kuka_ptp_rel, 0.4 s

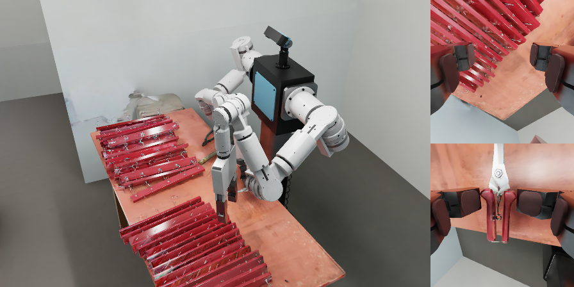R joints 160 -115 17 76 -117 86 92, 227 200 49, 0 38 -92, 0 -92 -38, 26. L joints -148 -74 113 -107 -70 148 -22, 436 430 204, -9 -2 -100, -67 -73 7, 102. Camera 871 1474 1298, -28 -78 -56, -94 34 0

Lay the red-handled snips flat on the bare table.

R: PTP_REL {A1 -0.52, A2 0.15, A3 -1.99, A4 -0.14, A5 -0.37, A6 -4.46, A7 2.15}
R: GRIP(14.9)
